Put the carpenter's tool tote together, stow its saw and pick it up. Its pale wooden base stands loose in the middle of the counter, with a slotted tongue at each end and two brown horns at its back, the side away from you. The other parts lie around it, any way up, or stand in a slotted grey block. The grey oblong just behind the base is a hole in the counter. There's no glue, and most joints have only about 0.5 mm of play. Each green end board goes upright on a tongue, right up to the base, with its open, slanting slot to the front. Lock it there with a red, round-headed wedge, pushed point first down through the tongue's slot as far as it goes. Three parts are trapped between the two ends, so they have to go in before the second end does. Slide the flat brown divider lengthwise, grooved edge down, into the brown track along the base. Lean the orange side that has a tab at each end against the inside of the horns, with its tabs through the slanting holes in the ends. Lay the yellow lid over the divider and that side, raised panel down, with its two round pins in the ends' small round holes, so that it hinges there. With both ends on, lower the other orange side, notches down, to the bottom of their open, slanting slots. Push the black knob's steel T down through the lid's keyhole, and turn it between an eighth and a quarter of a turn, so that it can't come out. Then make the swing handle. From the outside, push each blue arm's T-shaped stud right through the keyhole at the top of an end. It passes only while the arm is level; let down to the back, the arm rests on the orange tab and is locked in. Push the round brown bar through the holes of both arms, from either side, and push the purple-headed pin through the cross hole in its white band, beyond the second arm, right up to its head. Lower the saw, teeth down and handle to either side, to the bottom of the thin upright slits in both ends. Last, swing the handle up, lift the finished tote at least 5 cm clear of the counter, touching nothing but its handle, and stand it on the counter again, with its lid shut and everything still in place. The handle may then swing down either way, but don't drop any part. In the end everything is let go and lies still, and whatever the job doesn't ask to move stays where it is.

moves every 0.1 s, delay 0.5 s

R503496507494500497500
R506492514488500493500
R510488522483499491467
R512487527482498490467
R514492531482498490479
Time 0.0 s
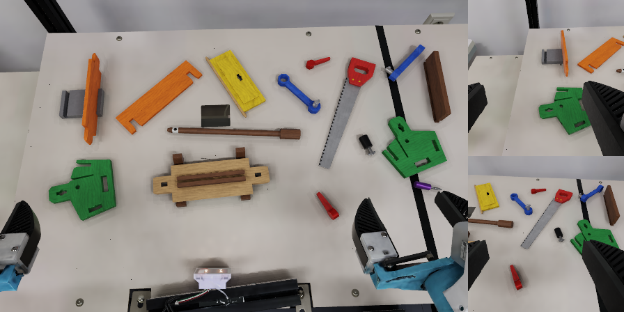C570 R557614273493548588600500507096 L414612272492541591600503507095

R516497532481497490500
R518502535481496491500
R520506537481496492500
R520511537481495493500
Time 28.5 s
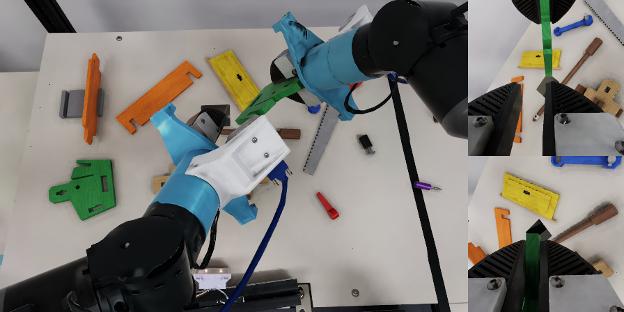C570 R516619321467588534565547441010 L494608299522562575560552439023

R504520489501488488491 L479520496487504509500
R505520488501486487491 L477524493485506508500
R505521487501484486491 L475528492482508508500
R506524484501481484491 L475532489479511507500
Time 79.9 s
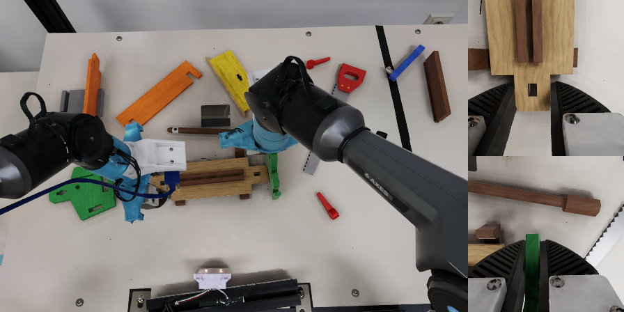C570 R515647304507599514599492511010 L464658290528596502511499401032

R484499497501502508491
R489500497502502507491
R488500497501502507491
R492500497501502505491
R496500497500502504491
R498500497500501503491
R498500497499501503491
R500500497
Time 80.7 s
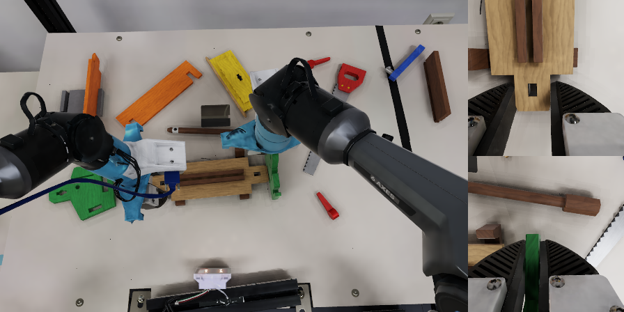C570 R515647304505599515599494510010 L464658290528596502511499401032

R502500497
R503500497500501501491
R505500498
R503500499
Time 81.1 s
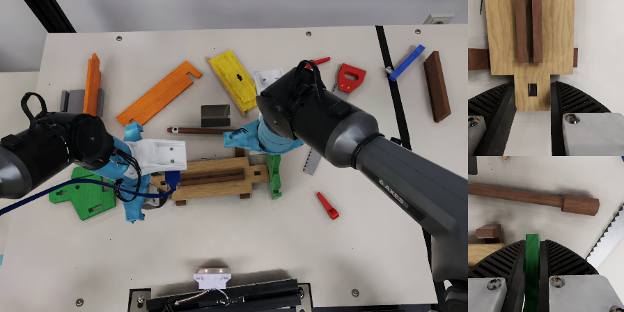C570 R515647304502599516600496508010 L465657290528596502512499401032

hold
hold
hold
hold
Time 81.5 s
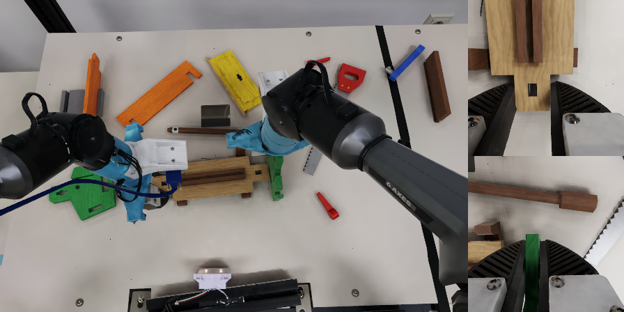C570 R516647303501599516600498507010 L465657289528596502513498401032

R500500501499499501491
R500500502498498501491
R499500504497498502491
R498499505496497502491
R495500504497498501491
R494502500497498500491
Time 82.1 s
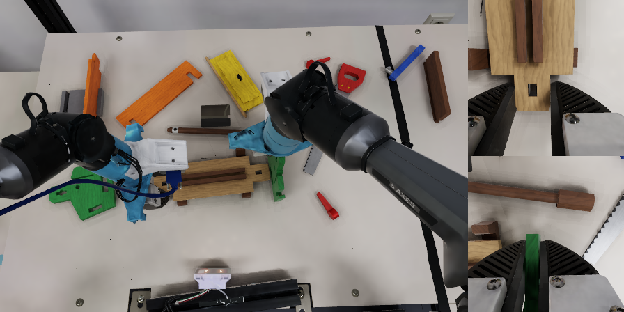C570 R517647303501599516600498507010 L465657289528596502514498401032

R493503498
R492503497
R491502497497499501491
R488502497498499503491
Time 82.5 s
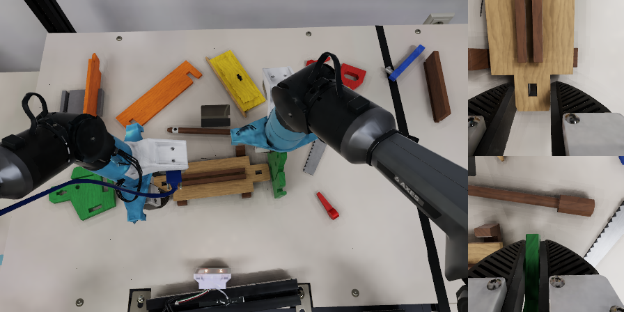C570 R516646305498599515600501508010 L465657289528596502514498401032

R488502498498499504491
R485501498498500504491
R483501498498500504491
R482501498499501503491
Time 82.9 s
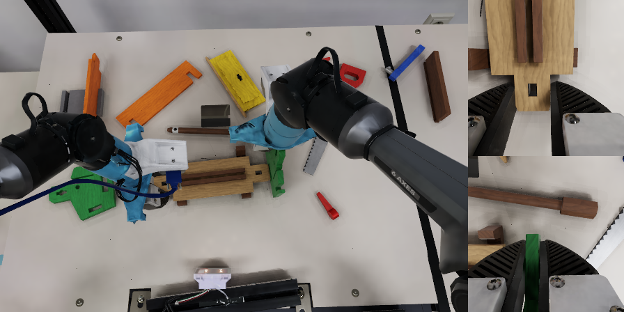C570 R516646305498599513600501509010 L465657289528596502513499401032

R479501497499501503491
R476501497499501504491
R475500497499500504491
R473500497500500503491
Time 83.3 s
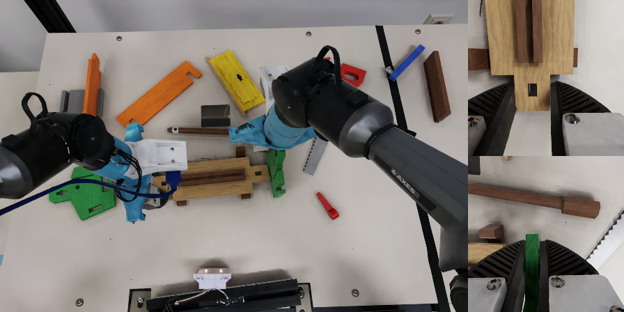C570 R516646305497599512599502510010 L465657290528596502512499401032

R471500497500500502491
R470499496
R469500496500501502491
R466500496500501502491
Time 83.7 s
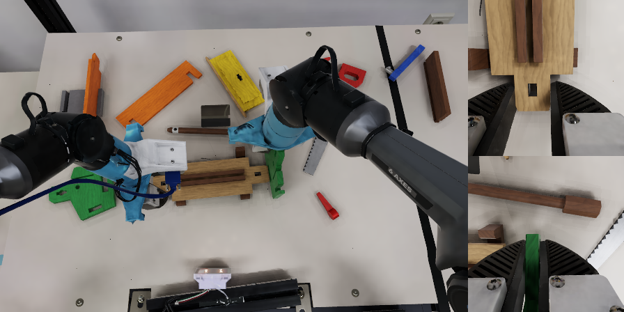C570 R515646305497599512600501510010 L465657290528596502512499401032

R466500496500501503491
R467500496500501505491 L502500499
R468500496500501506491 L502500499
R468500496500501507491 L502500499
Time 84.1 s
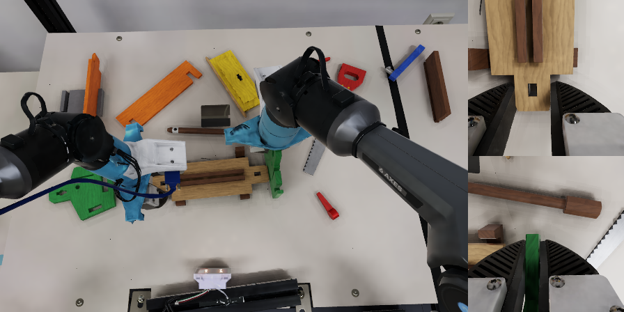C570 R515646305501599512599497511010 L464657290528596502512499401032

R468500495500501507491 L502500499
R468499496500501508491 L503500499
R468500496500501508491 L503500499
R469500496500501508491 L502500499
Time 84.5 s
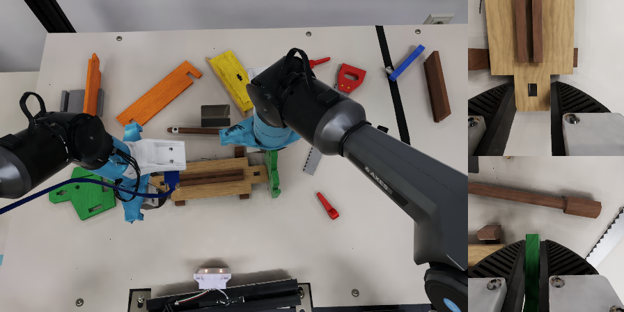C570 R514646305506599512599493511010 L464657290528596502512499401032

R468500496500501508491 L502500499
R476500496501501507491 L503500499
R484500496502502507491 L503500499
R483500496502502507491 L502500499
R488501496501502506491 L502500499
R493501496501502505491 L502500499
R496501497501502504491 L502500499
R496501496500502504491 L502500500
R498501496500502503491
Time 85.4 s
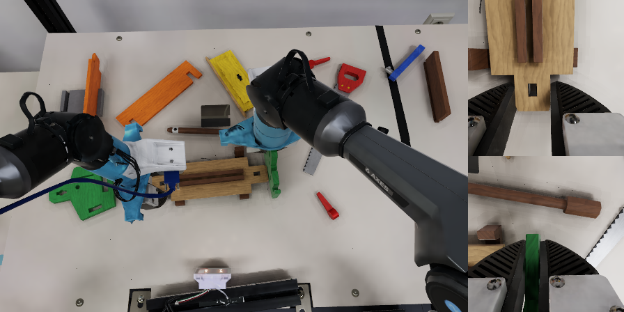C570 R514646305505599513599493511010 L464657290528596502512499401032

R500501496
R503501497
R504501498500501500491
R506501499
